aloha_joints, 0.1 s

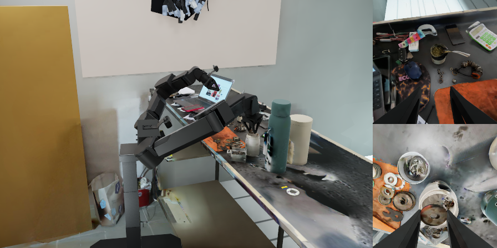R joints -130 30 111 -78 -121 -14 85, 623 -157 126, 20 12 -97, 49 -87 -1, 35. L joints 137 -59 -95 108 93 48 -81, 544 318 224, 77 0 -64, 0 -100 -1, 40. Torso joints 120. Base. Camera 76 -1732 756, 13 93 -34, 99 -13 0
[2.391, -1.036, -1.650, 1.879, 1.624, 0.839, -1.408, 0.40, -2.264, 0.527, 1.941, -1.355, -2.114, -0.239, 1.478, 0.35, 0.120, 0.000, 0.000, 0.000]

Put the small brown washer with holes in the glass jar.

[2.391, -1.036, -1.650, 1.879, 1.624, 0.839, -1.408, 0.39, -2.256, 0.537, 1.943, -1.359, -2.107, -0.231, 1.461, 0.29, 0.120, 0.000, 0.000, 0.000]
